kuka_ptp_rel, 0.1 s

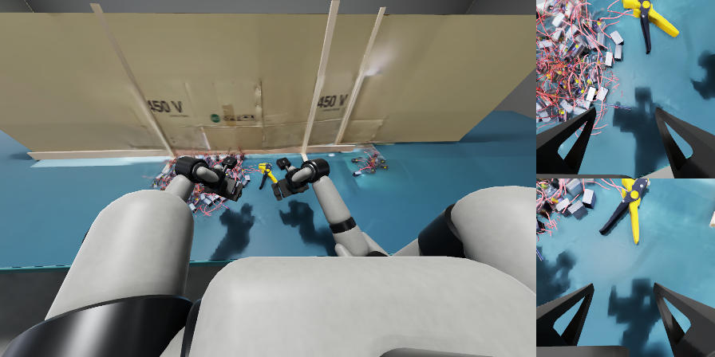R joints 2 5 -25 -123 22 89 19, 492 -15 104, 44 21 -87, 43 -90 0, 89. L joints 4 40 1 -136 52 84 12, 471 208 123, 44 -17 -88, -37 -93 -1, 89. Torso joints 648. Base. Camera 64 58 611, 70 0 -71, 0 -100 0

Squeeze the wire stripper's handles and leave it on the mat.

SET_base({forward 5.0, left 0.1, turn_left 0.00})
